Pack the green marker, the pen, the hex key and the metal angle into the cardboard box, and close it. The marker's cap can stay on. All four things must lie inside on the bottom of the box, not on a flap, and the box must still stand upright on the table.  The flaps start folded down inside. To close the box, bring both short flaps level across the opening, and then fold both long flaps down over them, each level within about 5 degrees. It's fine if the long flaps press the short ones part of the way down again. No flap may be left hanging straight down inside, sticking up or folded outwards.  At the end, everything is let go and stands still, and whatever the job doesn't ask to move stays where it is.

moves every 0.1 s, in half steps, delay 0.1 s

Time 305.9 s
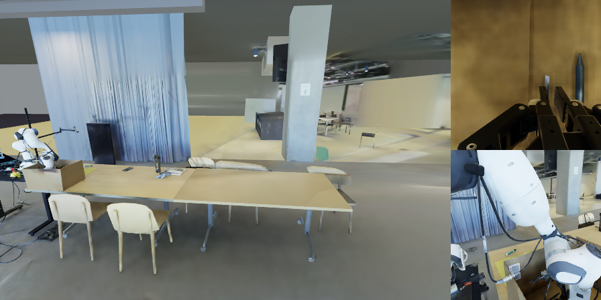C516 R000772868494596528599509493021e000625885

hold
hold
hold
hold
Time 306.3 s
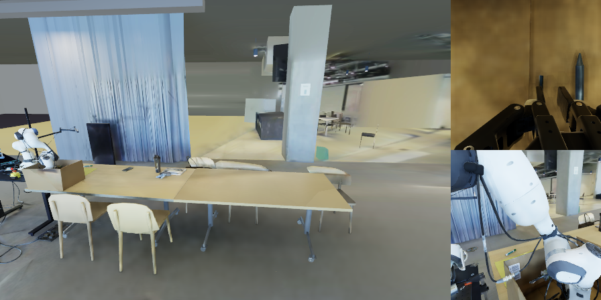C516 R000772868494596528599509493021e000625885

hold
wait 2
R500462500
R500424500
R498370501
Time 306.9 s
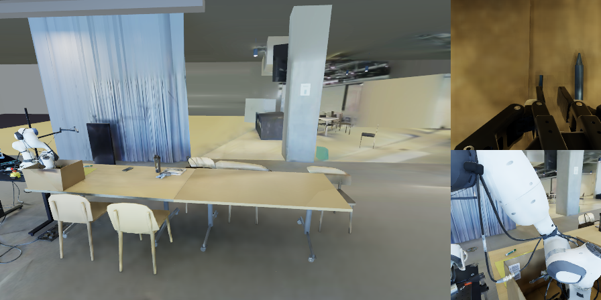C516 R000770868494596527599508493021e000622887

R494328506
R493302511
R491294515506502501500
R487296517506502501500
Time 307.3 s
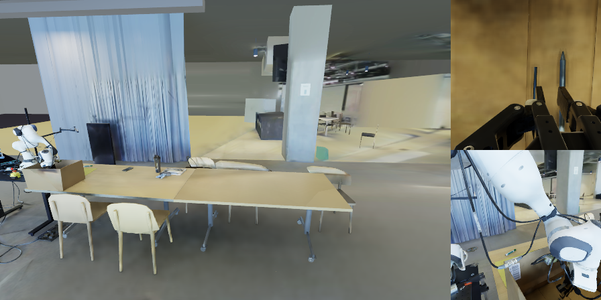C516 R000745866494597525599508494021e000611893

R486302518506502501500
R489308531507498500505
R495312541507494500500
R503322569508482497505
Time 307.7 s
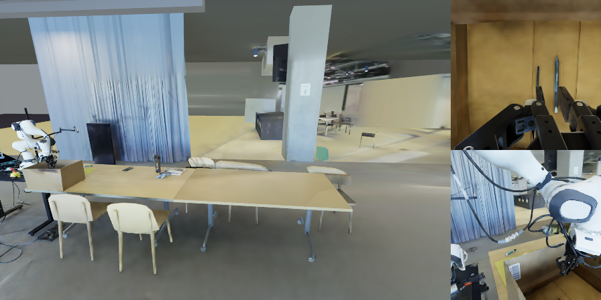C516 R000717868492597525599509494025e000600904

R511332592508472495500
R515360625510456494500
R516384650509446492500
R517422671509436492500
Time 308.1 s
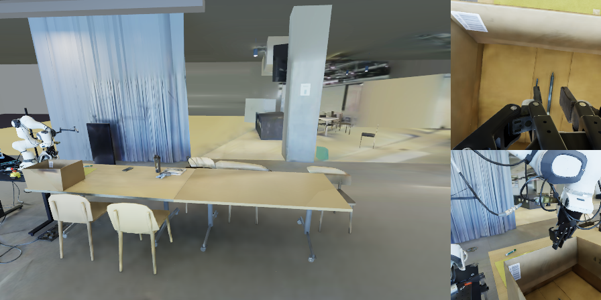C516 R000694883490597524599508510026e000594914

R519448684509432492500
R515474689509428492500
R513490690509428492500
R509496688509428492505
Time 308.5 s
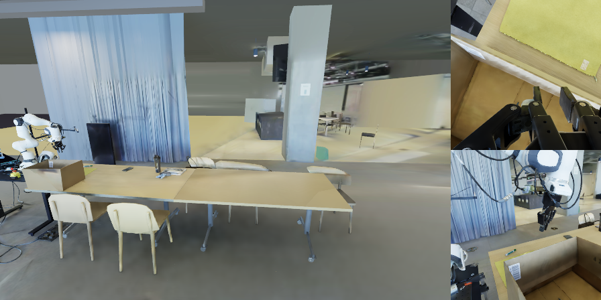C516 R000688911486597520590504543026e000592922

R511496687509428492505
R514494685508428490505
R519494681508428490500
R523494679507428489500
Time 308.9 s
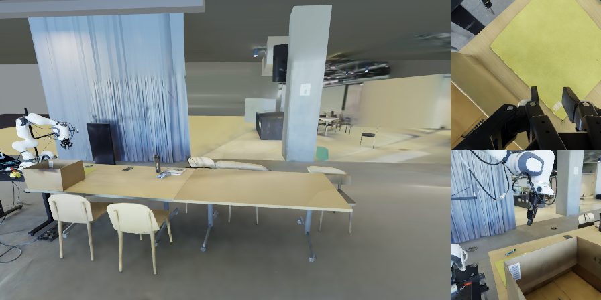C516 R000689940481597517570501571031e000591928

R528494676507426489500
R536494678507426489500
R543494681508426490500
R546500683509426492500
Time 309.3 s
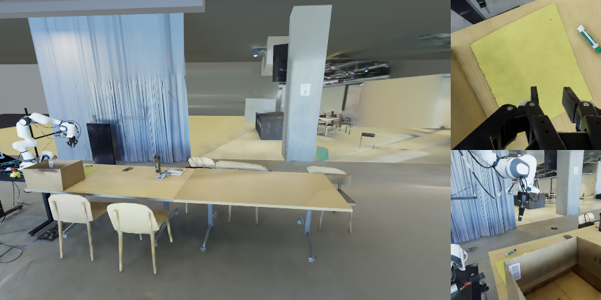C516 R000688966482598509542499591032e000593932

R548506687510426494500
R549526684510428496505
R548546682510430501505
R544582664509438504500
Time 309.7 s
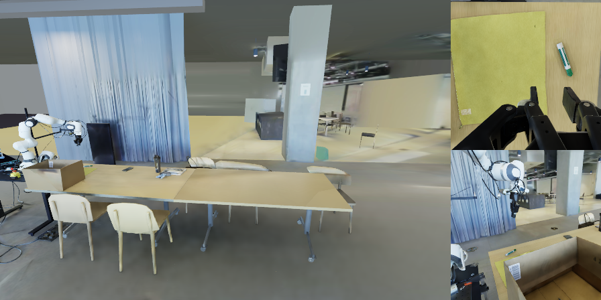C516 R000691993484599502507499600037e000598935

R540612647508444509500
R538644613507458512500
R537666590506468513500
R534682559504480514500
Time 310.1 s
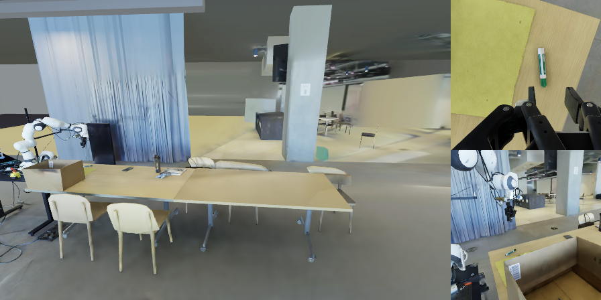C516 R000709999481598497484500599037e000609939

R531688538504488514500
R528688525501492513500
R526688519501496513500
R522684519500496512500
